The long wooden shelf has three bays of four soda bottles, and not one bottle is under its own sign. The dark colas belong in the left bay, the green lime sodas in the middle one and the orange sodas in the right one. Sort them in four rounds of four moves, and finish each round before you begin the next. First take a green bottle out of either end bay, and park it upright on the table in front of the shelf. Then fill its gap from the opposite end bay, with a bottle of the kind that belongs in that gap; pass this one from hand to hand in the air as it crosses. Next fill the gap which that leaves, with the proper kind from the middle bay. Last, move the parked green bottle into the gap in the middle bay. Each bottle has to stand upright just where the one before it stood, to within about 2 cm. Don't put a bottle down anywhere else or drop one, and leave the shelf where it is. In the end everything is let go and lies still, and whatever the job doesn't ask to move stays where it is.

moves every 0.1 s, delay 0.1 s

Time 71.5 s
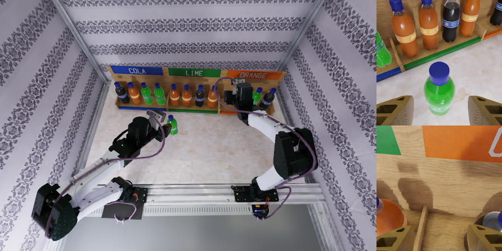C559 R547663399494544590600499507047 L464664355549543576584499447048

R473488470 L491501486
R468498478498500499500 L490503485
R465503486498500499500 L490505485
R465500493 L490505484
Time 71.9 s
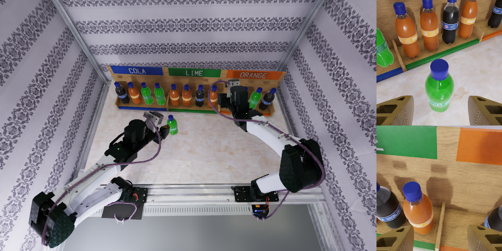C559 R535660392490544589599499511047 L462663352549542576584499446048

R464496499500501500500 L490505485498500502500
R462495503500500500500 L490505485497500502500
R462496502 L491505486497500502500
R462497502500500500500 L492506487497500502500
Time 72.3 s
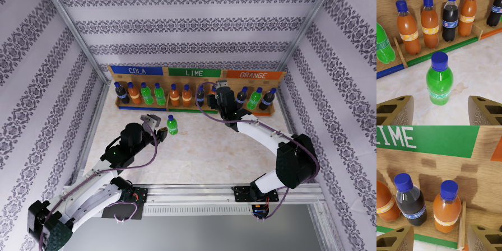C559 R522659392488544589599499514047 L460662349549542577584499446048

R461498501500500500500 L494506490497500502500
R462498502500500500500 L495507493497500502500
R462497502500500500500 L496506495497500502500
R461497501500500500500 L496505495
